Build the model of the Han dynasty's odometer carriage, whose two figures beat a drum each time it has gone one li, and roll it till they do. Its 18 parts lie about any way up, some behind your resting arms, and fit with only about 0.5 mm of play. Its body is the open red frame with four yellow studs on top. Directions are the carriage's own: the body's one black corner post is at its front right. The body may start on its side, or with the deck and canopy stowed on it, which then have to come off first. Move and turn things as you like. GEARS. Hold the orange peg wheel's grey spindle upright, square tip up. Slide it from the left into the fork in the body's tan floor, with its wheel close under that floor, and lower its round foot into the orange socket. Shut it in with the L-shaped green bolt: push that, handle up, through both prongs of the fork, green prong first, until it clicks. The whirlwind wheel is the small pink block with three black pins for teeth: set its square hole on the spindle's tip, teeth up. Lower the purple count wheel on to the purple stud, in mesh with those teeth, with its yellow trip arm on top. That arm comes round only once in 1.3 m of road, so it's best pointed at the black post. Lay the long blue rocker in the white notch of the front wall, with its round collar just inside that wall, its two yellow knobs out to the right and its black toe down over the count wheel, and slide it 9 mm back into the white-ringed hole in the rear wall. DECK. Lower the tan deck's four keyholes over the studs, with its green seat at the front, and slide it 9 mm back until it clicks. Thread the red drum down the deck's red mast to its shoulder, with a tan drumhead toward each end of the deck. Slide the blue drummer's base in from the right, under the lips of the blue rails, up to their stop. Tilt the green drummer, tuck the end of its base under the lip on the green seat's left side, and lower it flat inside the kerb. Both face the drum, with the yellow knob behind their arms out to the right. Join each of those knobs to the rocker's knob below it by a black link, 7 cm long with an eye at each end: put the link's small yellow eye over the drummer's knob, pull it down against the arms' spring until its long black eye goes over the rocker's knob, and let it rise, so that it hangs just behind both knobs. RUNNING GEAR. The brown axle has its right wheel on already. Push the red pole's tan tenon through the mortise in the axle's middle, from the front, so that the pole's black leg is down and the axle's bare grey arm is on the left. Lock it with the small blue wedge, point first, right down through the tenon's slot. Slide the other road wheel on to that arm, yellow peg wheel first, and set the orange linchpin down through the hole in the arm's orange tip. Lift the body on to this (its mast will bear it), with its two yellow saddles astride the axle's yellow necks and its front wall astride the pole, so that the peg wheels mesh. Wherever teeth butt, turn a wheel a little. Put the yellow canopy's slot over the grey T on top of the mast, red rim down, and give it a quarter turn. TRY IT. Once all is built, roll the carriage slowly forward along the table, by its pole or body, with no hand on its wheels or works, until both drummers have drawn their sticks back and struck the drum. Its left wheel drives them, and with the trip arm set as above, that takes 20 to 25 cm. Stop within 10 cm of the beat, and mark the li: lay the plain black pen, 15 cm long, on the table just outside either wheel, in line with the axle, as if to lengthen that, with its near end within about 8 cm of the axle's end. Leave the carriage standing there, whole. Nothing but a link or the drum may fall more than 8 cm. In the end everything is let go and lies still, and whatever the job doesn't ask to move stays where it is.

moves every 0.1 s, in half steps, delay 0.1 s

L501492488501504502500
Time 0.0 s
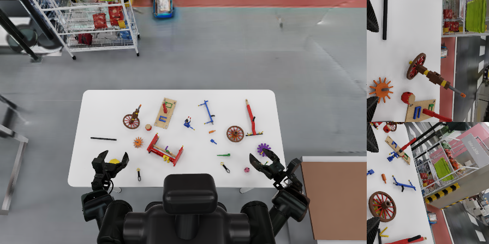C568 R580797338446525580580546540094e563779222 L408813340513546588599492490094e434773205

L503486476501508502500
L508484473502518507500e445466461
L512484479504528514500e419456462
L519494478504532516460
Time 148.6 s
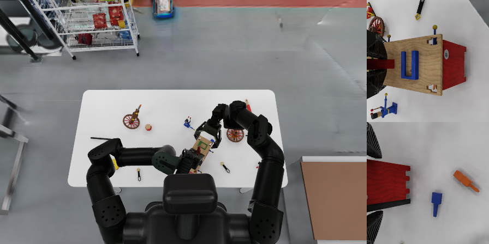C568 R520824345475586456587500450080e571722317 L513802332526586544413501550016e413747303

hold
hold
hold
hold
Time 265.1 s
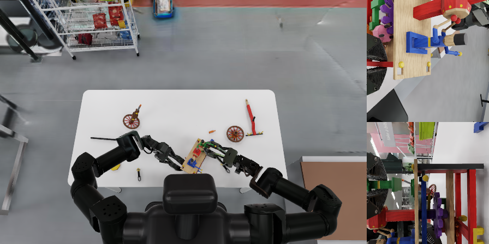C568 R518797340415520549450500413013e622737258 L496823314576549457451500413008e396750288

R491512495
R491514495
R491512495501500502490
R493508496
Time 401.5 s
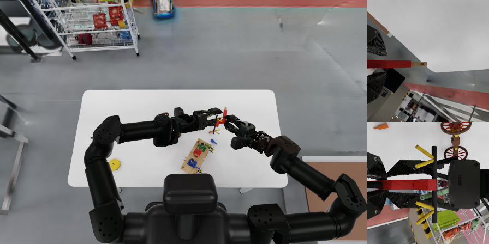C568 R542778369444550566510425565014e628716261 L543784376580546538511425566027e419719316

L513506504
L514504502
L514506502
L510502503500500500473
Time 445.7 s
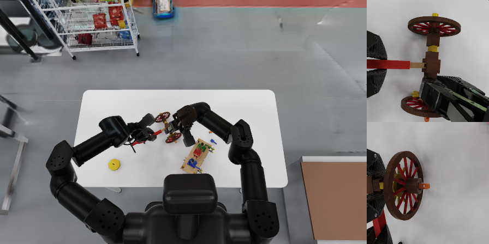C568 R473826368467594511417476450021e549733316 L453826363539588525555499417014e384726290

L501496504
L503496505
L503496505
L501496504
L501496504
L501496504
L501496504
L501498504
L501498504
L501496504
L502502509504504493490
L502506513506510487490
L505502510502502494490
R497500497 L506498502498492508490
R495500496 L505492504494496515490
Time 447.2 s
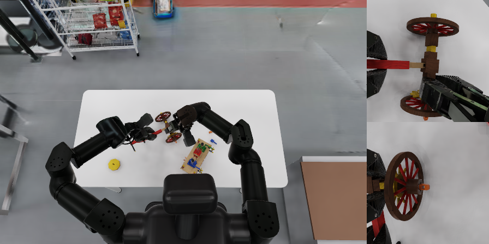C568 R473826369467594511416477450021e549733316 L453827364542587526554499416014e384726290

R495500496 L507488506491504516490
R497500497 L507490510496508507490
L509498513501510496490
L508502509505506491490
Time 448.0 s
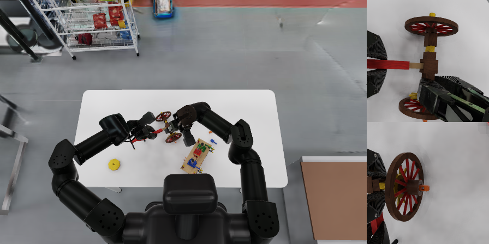C568 R473826369468594511416477450021e549733316 L454827365544587525551499414014e385727292

R495500494 L513498499499494504490
R495500494 L514496502496498505490
R495500494 L513496504497502503490
R493500494 L513496504
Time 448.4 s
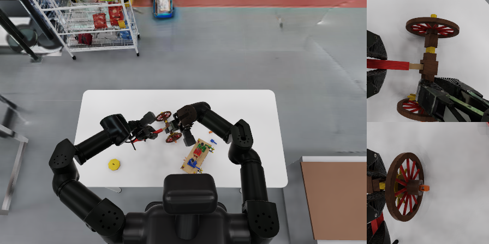C568 R473826369468594511416477450021e549733316 L454827365540588524553499415015e386727292

R493500494 L512496501
R493500494 L512496501
R493500494 L512496501
R493500494 L512496501
R493500494 L512496501
R493500494 L512496501
R493500494 L512496501
R493500494 L512496501
R493500494 L512496501
R493500494 L512496501
R493500494 L512496501
R493500494 L512496501
R493500494 L506496500
R493500494 L502496501
R493500494 L498496499502500501490
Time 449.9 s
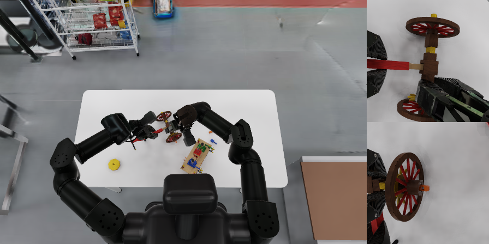C568 R473826369468594511416477450021e549733316 L454827366540589524553499415015e386727293

R493500494 L494496498
R495500494 L496496499
R497500497 L499496502
L501496502
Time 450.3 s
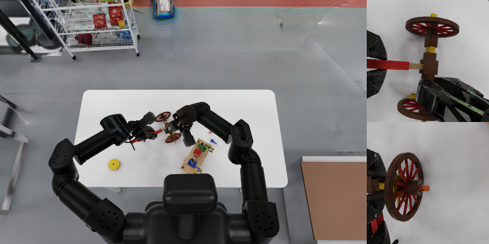C568 R473826368467594511417477450021e549733316 L454827365540589524553500415015e385726292

L501496504
L501496504
L501496502
L501496502
L501496504
L501496504
L501496504
L501496504
L501496504
L501496504
R501500498500500500514 L501496504
R501500498500500500511 L501496504
R500500500500500500509 L501496504
R505502504 L501496502
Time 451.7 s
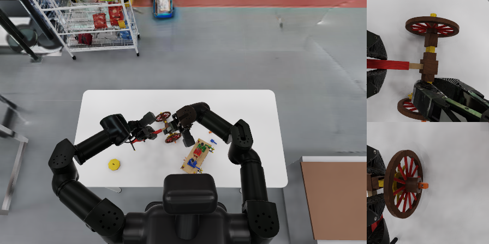C568 R472826367467594510417476449030e549733316 L453827365540589524553500415014e385726292

R507502506 L501498502
R507502506 L501498502
R505502504
R505502504
R505502504
R505502504
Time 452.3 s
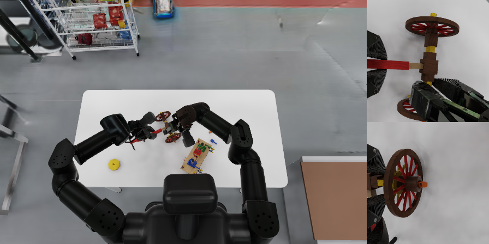C568 R472826367467594510417476450032e549733316 L453827365540589524553500415014e385726292

R503502503
R503502503
hold
hold
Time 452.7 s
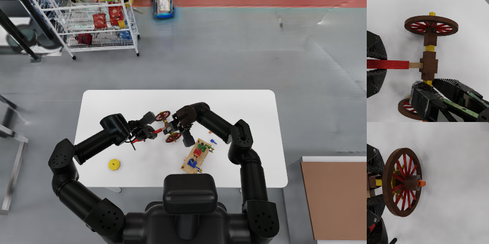C568 R472826368467594510417476450032e549733316 L454826365540588525553500415014e385726292

hold
R501500504504502493500
R502500507508502486500
R498498506511502484500
R500496506510502486500 L499502498
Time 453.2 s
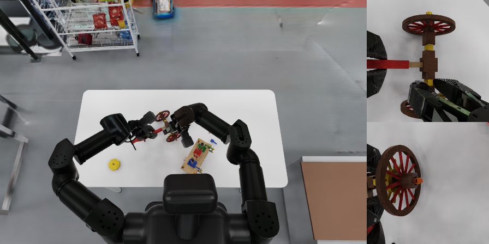C568 R472826368473595514415483450032e547733316 L454826366540588525553500415014e385726292

R500498506508502486500 L499502498
R502498507509504484500 L499502498
R500498506507502490492
R503498505503500497492
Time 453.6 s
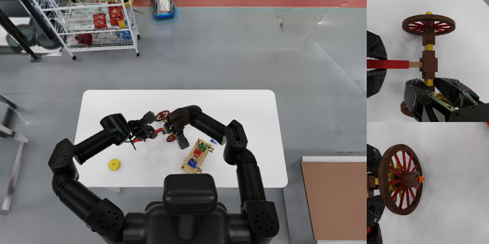C568 R472826369483596521413495451030e544733316 L454826366540588525553500415014e385726292

R503498505501500498493
R501496504
R500496506
R500496506
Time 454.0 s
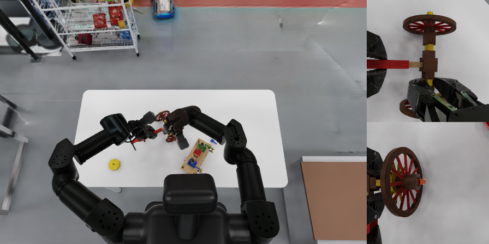C568 R473826369483596521413496451024e544732316 L454826366540588525553500415014e385726292

R501498502
hold
hold
hold
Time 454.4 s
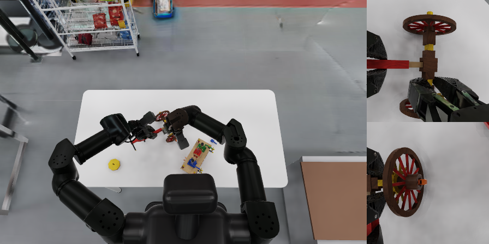C568 R473826369483596521413496451024e544732316 L454826365540588525553500415014e385726292

hold
hold
R499500502500500500477
R499500502500500500477
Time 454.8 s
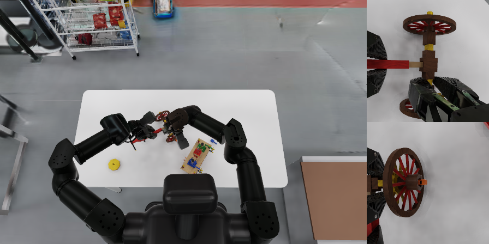C568 R473826370484596521413496451018e544732316 L454826365540588525553500415014e385726292

R498500499500500500483e501510496
R498500499500500500483e499510496
R498500499499500502483
hold
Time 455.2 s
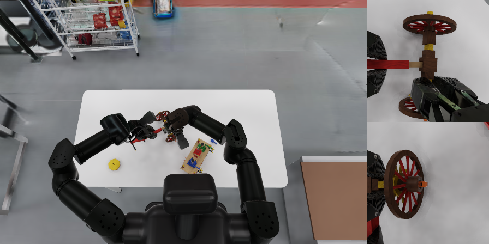C568 R473826370483596522413496451018e544732316 L454826366540588525553500415014e385726292

hold
hold
hold
L499500502
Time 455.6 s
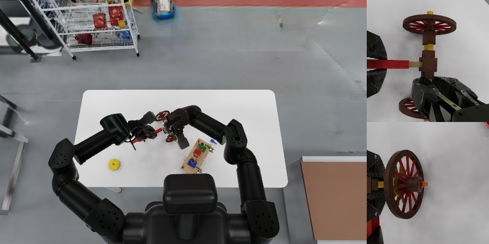C568 R473826370483596521413496451018e544732316 L454826366540588525553500415014e385726292

L499498504499502502490
L500496506
L498494506501504502490
L500498506502504501490
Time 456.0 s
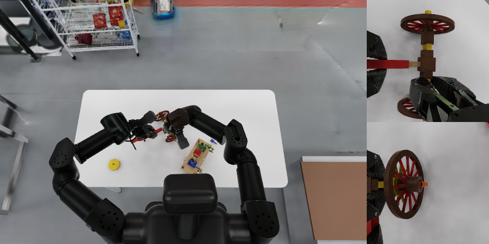C568 R472826370483596521413496451018e544732316 L454826366539589524552500414014e386726293

L503502505503502497490
L505500506501500498490
L501498504499502502490
L502496507498500506490
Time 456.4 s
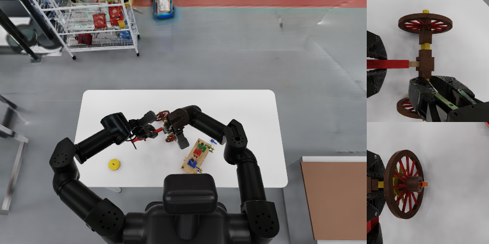C568 R473826370483596522413496451018e544732316 L455826367540589524550501413014e387726293

L503496505498498506490
L505496506
L503500505501498498490
L503500505
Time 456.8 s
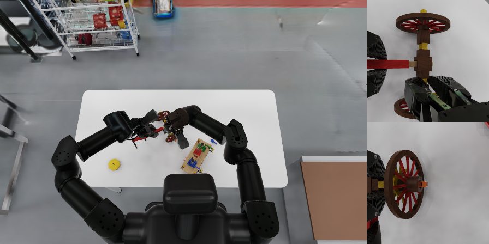C568 R473826370483596522413496451018e544732316 L456825367538590523550501414014e388726295

L502500507
L501500504
L499500504
L499498504
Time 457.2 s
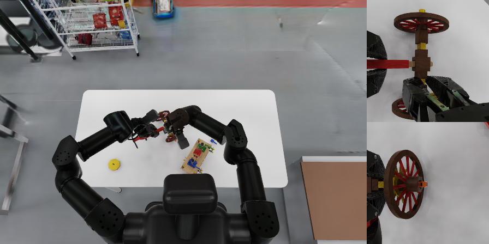C568 R473826370483596522413496451018e544732316 L456826368539589523551500414014e388726295

L499498504
L499500504
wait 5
L503498505502502499490
L505498510
L508498509
L508496509499504502490
L507496506
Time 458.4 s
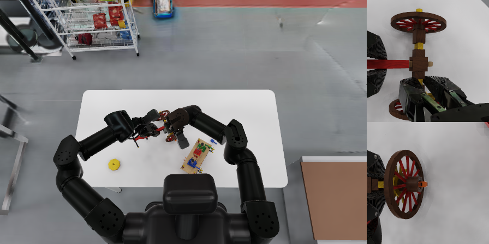C568 R473826370483596522413496451018e544732316 L458826369539589523549501413014e389726296

L507496506499500504490
L509498507
L509498507502500499490
L503498503
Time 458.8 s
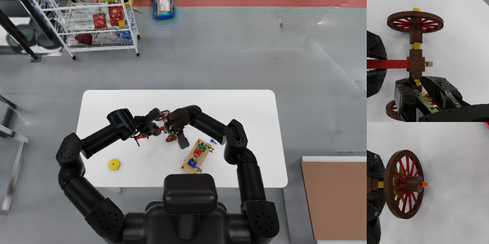C568 R473826370483596522413496451018e544732316 L459826369538590522549501413014e391726298

R495500496
R495500496
R497500497
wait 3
R499500498498500499514
R499500498498500499514
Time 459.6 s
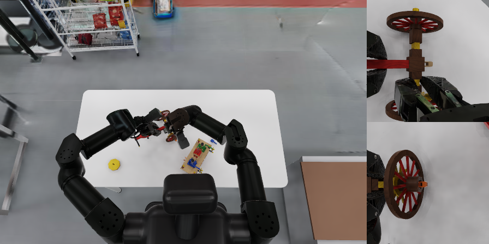C568 R473826370483596522413496451018e544732316 L459826369539589523549501413014e390727297

R498500499500500500512
R501500504501500498505
R503500505
R503500505
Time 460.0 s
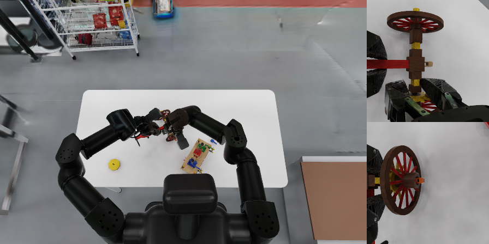C568 R472826369483596521413496451031e544732316 L459825370539589524549502413014e390727297

R503500505
R503500505
R504492501
R504482499
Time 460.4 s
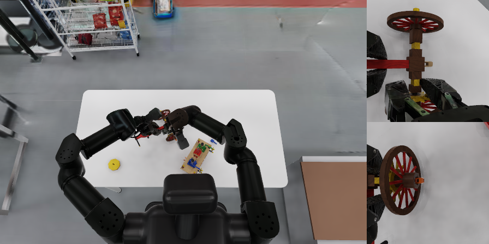C568 R472826369483596521413496451031e544732316 L459825370539589524549502413014e390727297

R505472497
R505468497
R504476499
R504480499 L499502498501500498490
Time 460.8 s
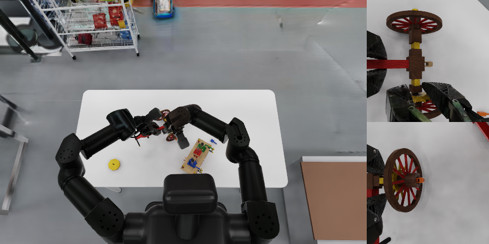C568 R473821368484596521413496451031e546730317 L459825370539589524549502413014e390727297

R505480497
R506482500 L497504497501500498490
R506484502 L501504498
R506486502 L501504498501500496490
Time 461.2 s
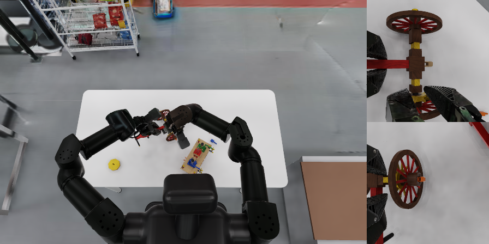C568 R473818367484596521413496450031e548729317 L459825370540588524549502413014e390727297

R506484502
R508486500
R506492502 L499500502503500497490
R505496504 L500502500504500495490
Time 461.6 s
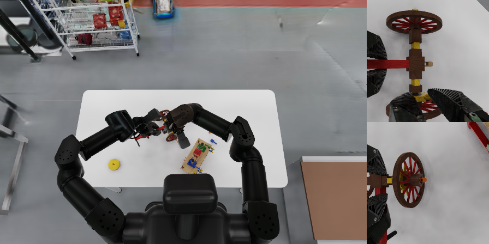C568 R474815367484596521413496450031e549729318 L459826370541588525549501413014e389727296

R505498504
R505498504
R505498504 L503498503
R503498503
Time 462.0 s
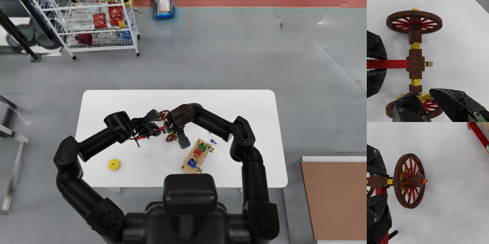C568 R474815367484596521413496450031e550729318 L459826370542587525550501413014e389728295

hold
hold
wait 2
R505482497
R509462492
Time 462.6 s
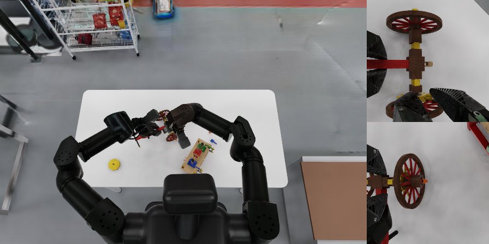C568 R475814367484596521413496451031e551728318 L459826370543587526549501413014e389728295

R513438491498506501500
R518424488495512503500
R519432493491522504491
R520448495486530504491
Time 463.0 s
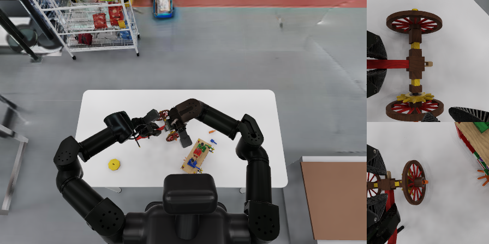C568 R478802365485597519410494457030e556726318 L459826370543587526549501413014e389728295

R519464499484534504492
R518474501485532502500
R515482500485532502500
R515488500484532504500
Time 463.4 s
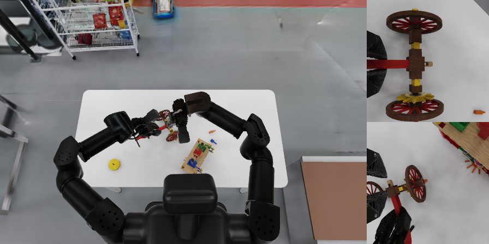C568 R482794365487598512403489480022e560725318 L459826370543587526549501413014e389728295

R515494500484532504500
R516496502484534504500
R512498501482532503500
R514500502482532503500
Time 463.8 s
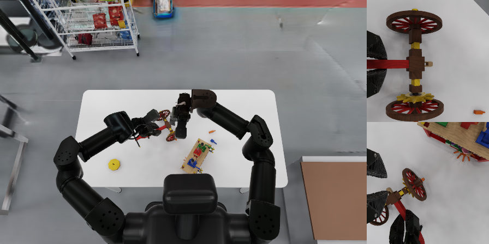C568 R485792365486599504401486505022e563726318 L459826370543587526550501413014e389728295

R513504504485534502500
R513506504485534502500
R512506501482532503500e511496499
R512506501482532503500e511494499
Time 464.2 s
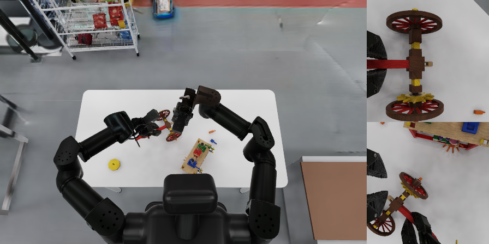C568 R487792366484599496406486530022e565728317 L459826370543587526550501413014e389728295

R516510509485532500500
R513512506485532502500
R512514503484534504500
R512514503483534501500
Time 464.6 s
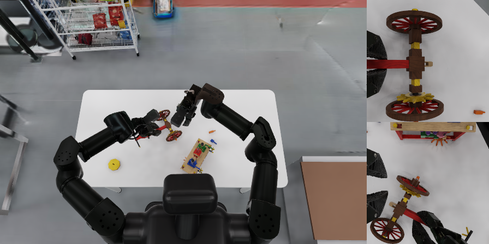C568 R490793367480597489416489553022e566728317 L459826370543587526550501413014e389728295

R510514501483532501500
R508516502484532504500
R506518502484532504500e505502497
R506520502484532504500e502500499
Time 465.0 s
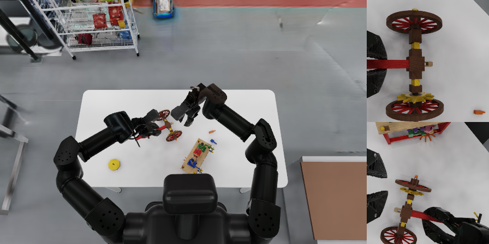C568 R491796368474595482433495574022e567730316 L459826370543587526550501413014e389728295

R508522502485530500500
R506524502487524501500
R501520498491516502500
R496514499496508501500
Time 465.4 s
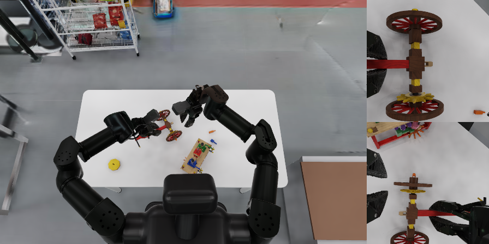C568 R493799368470593479446501584022e567731316 L459826370543587526550501413014e389728295

R494514498498506499500
R493516496
R495518494498504501500
R495514496
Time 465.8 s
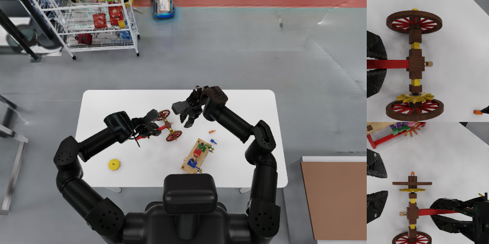C568 R492801368469593479449502586022e567732315 L459826370543587526550501413014e389728295

R499510498
R498504499
R498504499
R498504499
R499504498
R499502498
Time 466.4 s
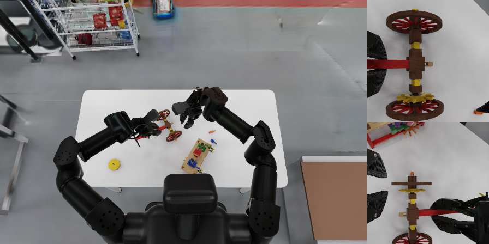C568 R492803368469593479450503587022e567733315 L459826370543587526550501413014e389728295

hold
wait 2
R497512497
R491524493
R488536490
